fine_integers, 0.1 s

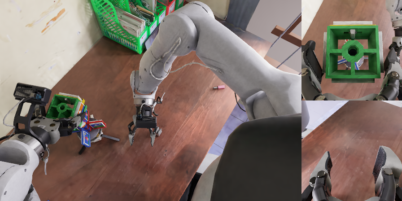R 300 -114 140, -28 91 -31, 95 31 3, 71. L 515 -100 369, 12 -76 -63, -99 -16 0, 101. Camera 229 -14 903, 12 -34 -93, -94 -34 0
29992,-11432,13990,-11533,-16160,-8691,7145,51549,-9988,36896,18449,-15770,8784,10055

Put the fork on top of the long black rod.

29986,-11437,13996,-11541,-16168,-8686,7242,51531,-10000,35474,18457,-15763,8756,6160
